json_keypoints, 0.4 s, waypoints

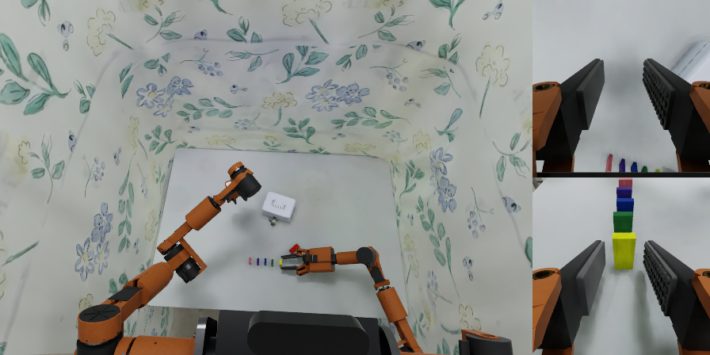R 322 -1 35, -1 87 -50, 100 0 -1, 33. L 533 184 133, 12 5 -99, 36 -93 0, 34. Camera 38 51 1327, 45 3 -89, 6 -100 0
{"right": {"points": [323.2, -104.9, 94.7, 296.0, -0.9, 35.3, 348.8, -0.7, 34.8]}, "left": {"points": [518.5, 177.9, 251.9, 542.7, 158.6, 132.9, 523.2, 208.5, 132.9]}}

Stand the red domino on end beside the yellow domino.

{"right": {"points": [323.0, -110.0, 120.6, 295.6, -11.8, 51.0, 353.7, -10.6, 54.2]}, "left": {"points": [518.5, 178.0, 251.8, 542.8, 158.1, 132.8, 523.0, 209.3, 132.8]}}
